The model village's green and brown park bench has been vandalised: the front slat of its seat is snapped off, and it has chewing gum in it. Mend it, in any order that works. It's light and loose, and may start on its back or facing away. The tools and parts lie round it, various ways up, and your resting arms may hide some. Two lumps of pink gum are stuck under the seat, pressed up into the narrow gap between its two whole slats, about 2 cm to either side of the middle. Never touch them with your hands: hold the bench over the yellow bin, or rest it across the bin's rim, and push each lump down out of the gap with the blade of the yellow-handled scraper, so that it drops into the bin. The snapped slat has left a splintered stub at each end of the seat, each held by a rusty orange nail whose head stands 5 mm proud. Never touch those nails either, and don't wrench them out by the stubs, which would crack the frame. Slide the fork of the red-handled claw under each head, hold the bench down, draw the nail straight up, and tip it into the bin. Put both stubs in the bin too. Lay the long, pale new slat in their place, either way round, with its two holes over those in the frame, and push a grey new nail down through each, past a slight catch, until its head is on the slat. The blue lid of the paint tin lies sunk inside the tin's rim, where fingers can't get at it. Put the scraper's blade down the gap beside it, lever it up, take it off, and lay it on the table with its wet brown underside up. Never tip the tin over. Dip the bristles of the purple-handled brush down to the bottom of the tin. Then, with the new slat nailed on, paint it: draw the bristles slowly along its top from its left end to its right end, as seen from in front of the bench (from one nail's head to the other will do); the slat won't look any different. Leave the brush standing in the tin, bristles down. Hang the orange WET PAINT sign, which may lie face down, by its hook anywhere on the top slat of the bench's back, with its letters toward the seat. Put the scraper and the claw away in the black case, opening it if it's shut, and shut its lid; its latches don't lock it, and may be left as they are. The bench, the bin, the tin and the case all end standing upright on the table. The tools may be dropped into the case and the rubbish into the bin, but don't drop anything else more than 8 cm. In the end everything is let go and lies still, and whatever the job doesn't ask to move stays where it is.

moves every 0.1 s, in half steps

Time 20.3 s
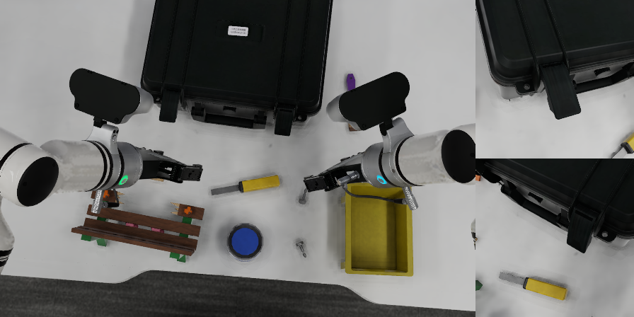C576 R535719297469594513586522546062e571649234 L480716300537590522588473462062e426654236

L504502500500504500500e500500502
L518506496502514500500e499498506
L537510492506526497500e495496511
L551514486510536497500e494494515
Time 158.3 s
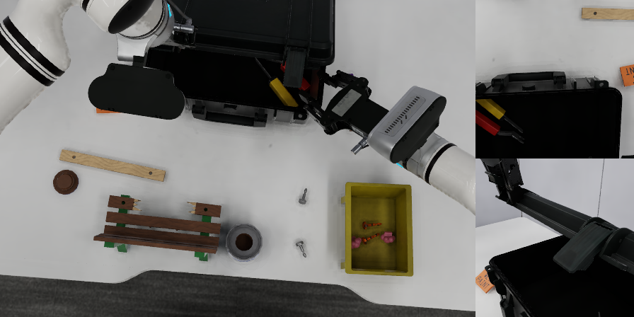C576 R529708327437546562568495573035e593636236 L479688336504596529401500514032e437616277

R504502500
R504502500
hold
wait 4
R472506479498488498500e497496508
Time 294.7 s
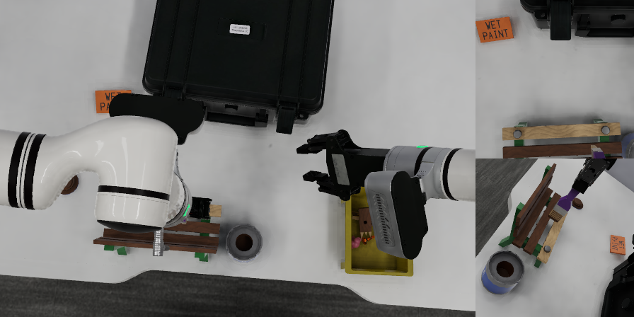C576 R525703297434572523475451583035e605614242 L483702281501600509600500492010e431610279

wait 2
L516506496e514506500
L551518490e548518501
L588530480e584528497
L603538468e601532489
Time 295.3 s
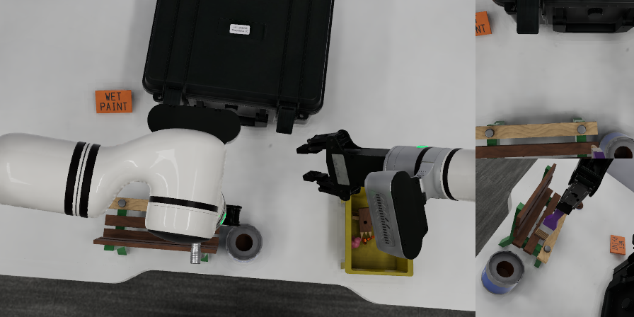C576 R525703297434572523475451583035e605614242 L495706278501600509600500492010e441613278

L590538462e595530481
L559526469e562520483
L525512487e527508491
L506502501
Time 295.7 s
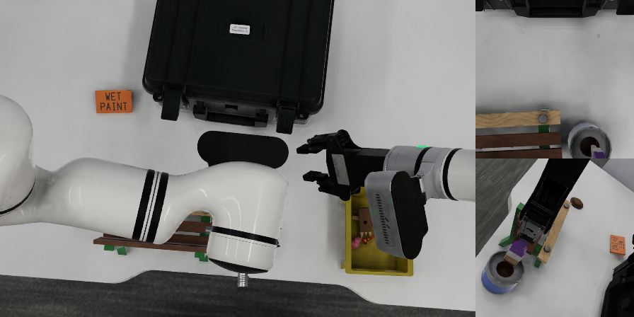C576 R525703297434572523475451583035e605614242 L504711273501600509600500492010e453617276

hold
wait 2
L502512500
L502524500
L500518496
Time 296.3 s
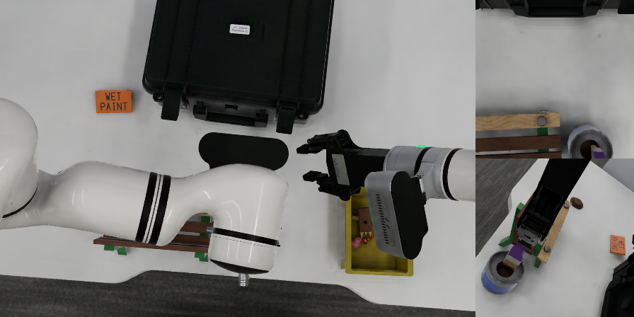C576 R525703297434572523475451583035e605614242 L505713274501600509600500492010e453618275

L500514498
L500518500
L500520498
L500518498
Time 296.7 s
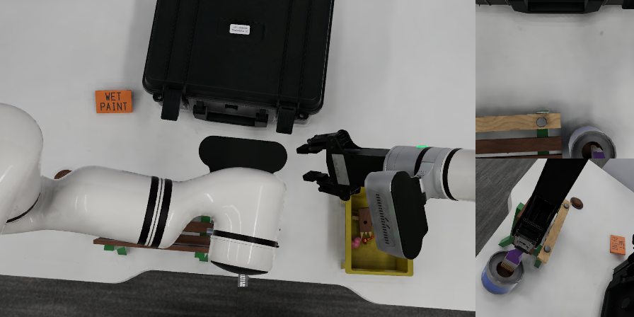C576 R525703297434572523475451583035e605614242 L505716274501600509600500492010e453620274

L498518498
L492516499
L494510499e500494502
L502506496e508492503
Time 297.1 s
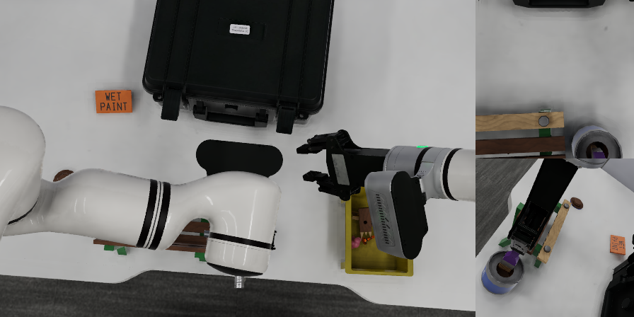C576 R525703297434572523475451583035e605614242 L504719273501600509600500492010e453620274

L508504497
L506504497
L506504497
L506504501
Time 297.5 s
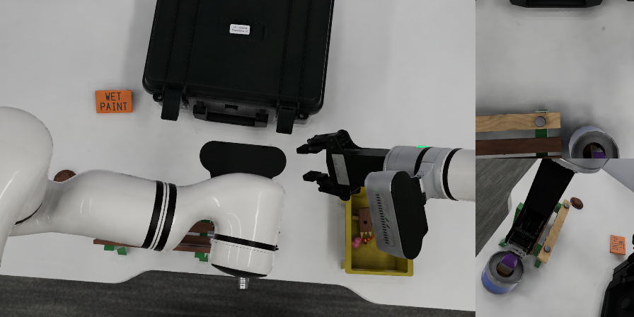C576 R525703297434572523475451583035e605614242 L505720273501600509600500492010e454620274

L508504501
L502504502
L500504502
L496504502
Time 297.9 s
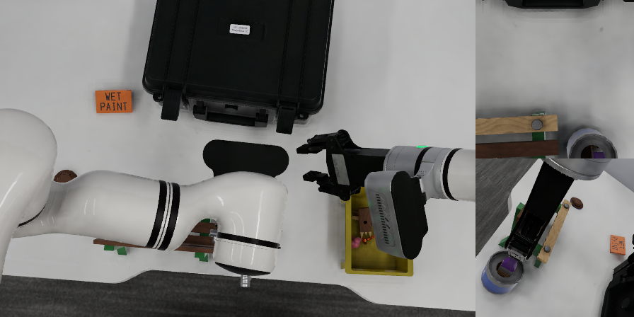C576 R525703297434572523475451583035e605614242 L505720274501600509600500491010e455620274

L494504503
L496504500
L498504498
L500504496
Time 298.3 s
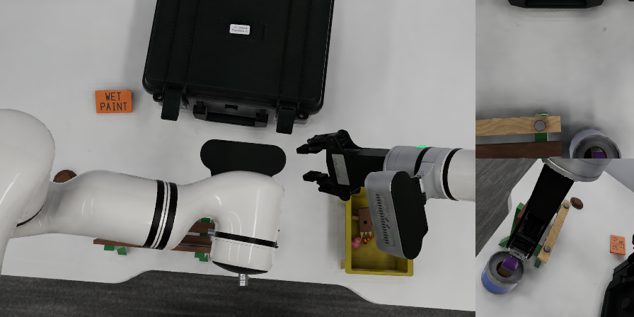C576 R525703297434572523475451583035e605614242 L505721274501600509600500492010e455621274

L500506496
L502508496
L500508498
L500508498
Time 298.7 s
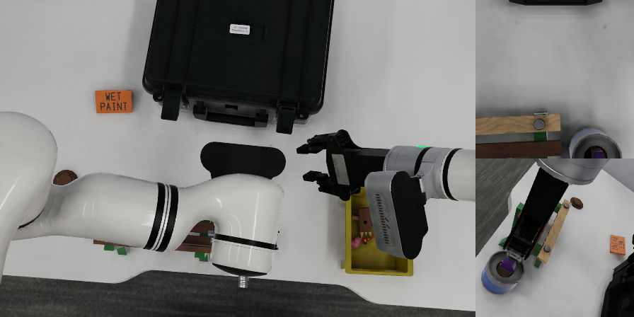C576 R525703297434572523475451583035e605614242 L505722274501600509600500492010e455621273

L500508500
L500506498
hold
hold
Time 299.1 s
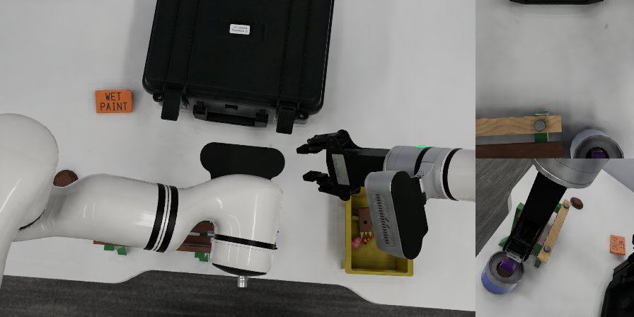C576 R525703297434572523475451583035e605614242 L504723274501600509600500492010e455622273

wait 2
L502500498498500500522
L502500500500500500522
L500498500500500500518
L500498500
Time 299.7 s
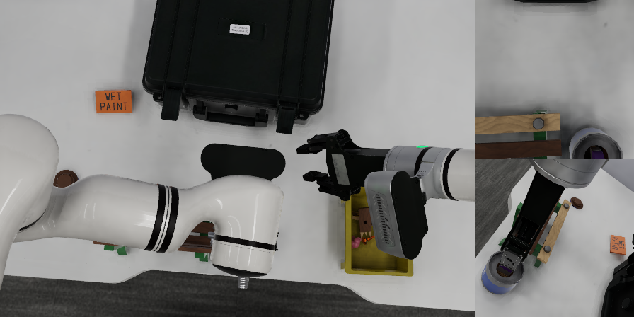C576 R525703297434572523475451583035e605614242 L505723273501600509600500491030e455622273

L500488502
L498476504
L498474502
L498474502
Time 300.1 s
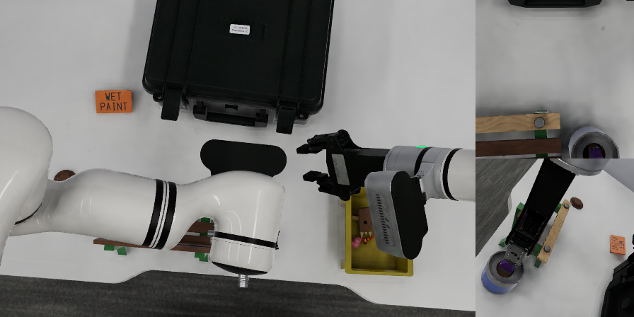C576 R525703297434572523475451583035e605614242 L505719273501600509600500491030e454620274

L500470500
L498474502
L498486502
L498496502
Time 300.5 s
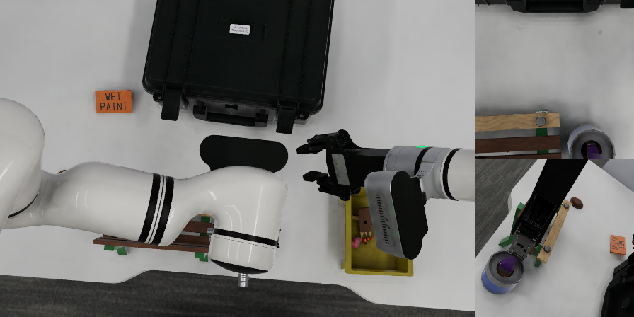C576 R525703297434572523475451583035e605614242 L505715274501600509600500491030e453618275

hold
hold
L477502533506496501500e482502504
L416512612519486506500e434506507
L324524687532478515500e380512505
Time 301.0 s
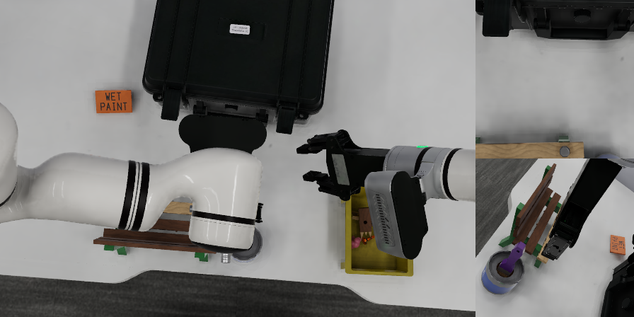C576 R525703297434572523475451583035e605614242 L494717288498598518600503496030e446618276

L241526700537474526500e348512493
L323516608520482518500e404506491
L336510567514486519500e422504483
L363506552512494517500e434504481
